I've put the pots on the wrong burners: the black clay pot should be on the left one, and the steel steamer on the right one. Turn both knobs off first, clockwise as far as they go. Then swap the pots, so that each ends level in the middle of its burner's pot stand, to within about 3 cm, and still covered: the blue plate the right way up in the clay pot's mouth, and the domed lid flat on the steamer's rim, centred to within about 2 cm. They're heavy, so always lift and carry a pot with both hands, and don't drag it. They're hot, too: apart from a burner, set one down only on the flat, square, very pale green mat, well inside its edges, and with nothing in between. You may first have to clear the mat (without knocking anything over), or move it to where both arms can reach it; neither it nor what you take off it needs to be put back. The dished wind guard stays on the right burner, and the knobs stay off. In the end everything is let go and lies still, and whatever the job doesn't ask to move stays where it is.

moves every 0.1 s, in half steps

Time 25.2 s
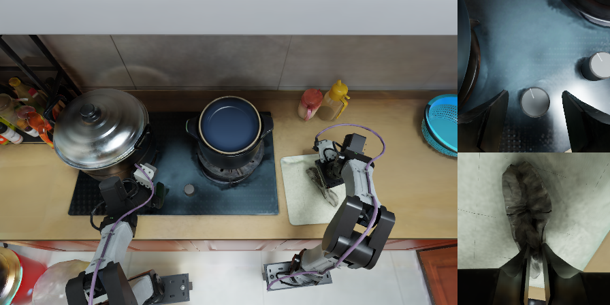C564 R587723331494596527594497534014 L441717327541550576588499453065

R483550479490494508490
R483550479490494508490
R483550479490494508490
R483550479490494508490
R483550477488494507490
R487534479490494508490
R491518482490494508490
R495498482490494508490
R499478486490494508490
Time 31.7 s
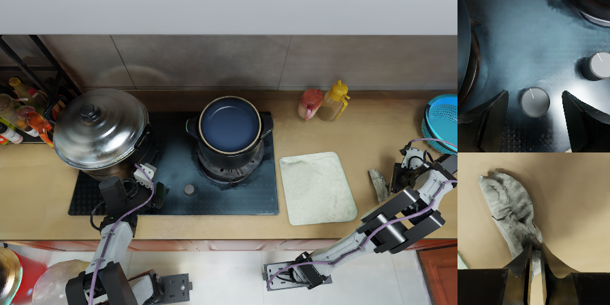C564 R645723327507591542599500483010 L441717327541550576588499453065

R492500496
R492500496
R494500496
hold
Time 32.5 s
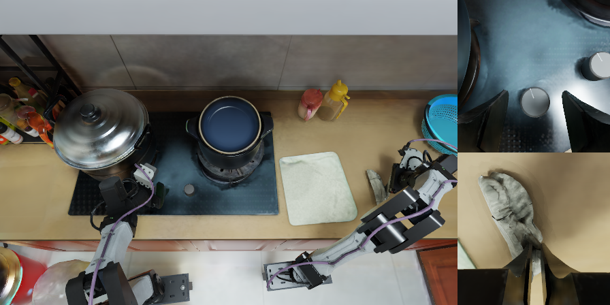C564 R643724327504591541599503484009 L441717327541550576588499453065

R508498500
R508498500
R508498500
R508498500500500496540 L498490494502500502500
R508498500500500496540 L497480486504502504500
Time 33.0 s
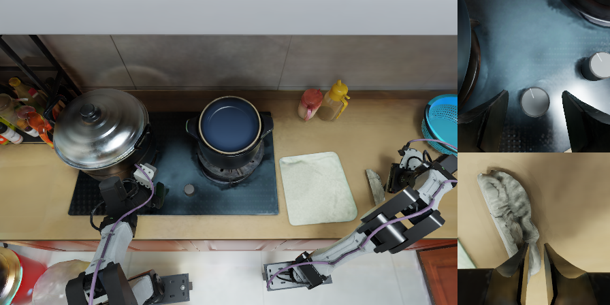C564 R643724327504591541599503484032 L440717327541550577588499453065

R508498500500500496540 L505470484511508513500
R508498500500500496524 L515468483517514521500
R506476502502502496519 L531474487521520527500
R502456504504502496508 L538482492523522531500
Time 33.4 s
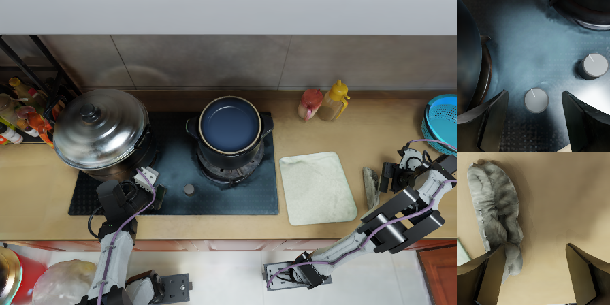C564 R643724326503592540599504483070 L442710325540545580585514449065

R474424509512508501500 L544484500526522537500
R451394516522514501500 L540480508532520541500
R413374526538524506500 L537470518540518546520
R384368533552530510500 L535462526544516548520
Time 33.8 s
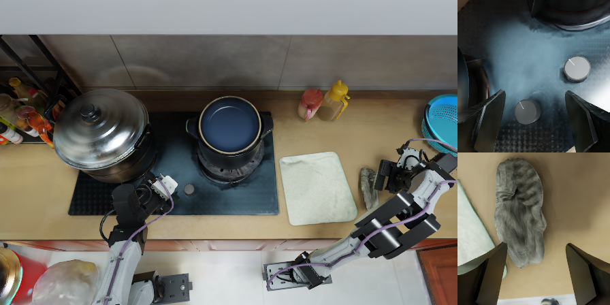C564 R632717326501590544596511476070 L451708324543543579573535441078

R372380540559532517516 L535456532546516548513
R378392553565534517516 L536452536546514550500
R383398559569534521510 L530444541548514552500
R383396561571532525500 L526440543550514552500
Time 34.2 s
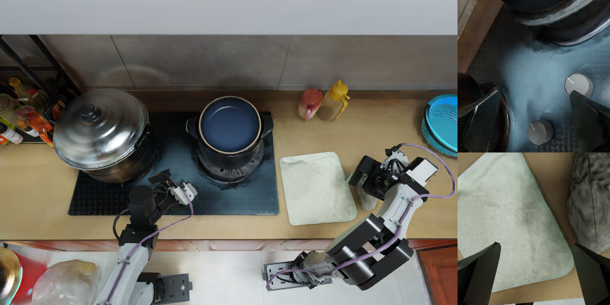C564 R607708327498579561588530464086 L459704327545538581554560442085

R387390565573530527500 L508430546552516554500
R387386565573528531500 L500422550552518554500
R385384563570524535500 L490414552554520554500
R385382561570522539500 L487402555556522555500
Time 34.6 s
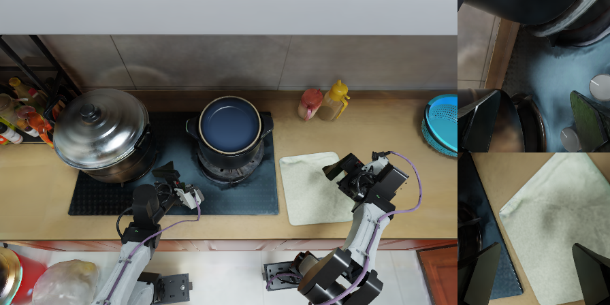C564 R586701332495562578575555462086 L459698331544534583531581451085

R385378559570520541500 L483394557556524555500
R383376555570518545500 L483392555556528553500
R386372553570516547500 L490396554554530552500
R392370551570518549500 L496402552552532552500
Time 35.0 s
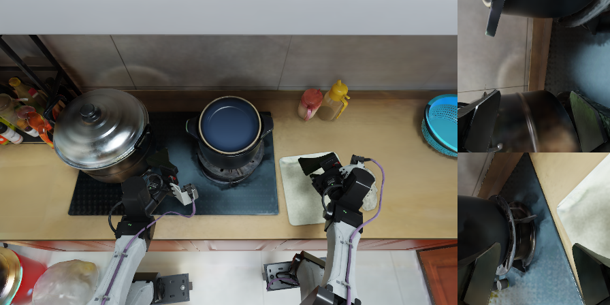C564 R562695336484542589555579472086 L454687338545527585504594468085

R393368561568518551500 L509410558550530548500
R397366569568518553500 L517414565550528546500
R418370586562518545500 L531430569544524538500
R440378597556520539500 L539440570539518530500
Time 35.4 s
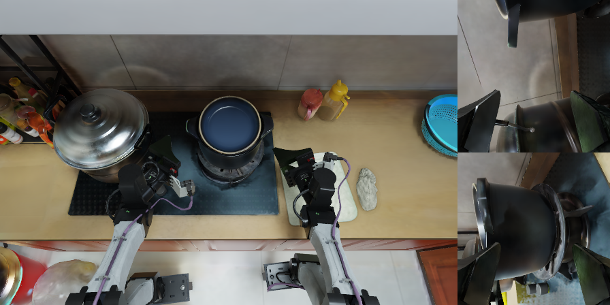C564 R540691344477527593535592482086 L455681347549524584482597483085

R474386591551522526500 L541450560531514519500
R490380582549520518500 L540456550525510513500
R507364560552516510500 L524458535522504507500
R512364545550512506500 L511460527518500505500
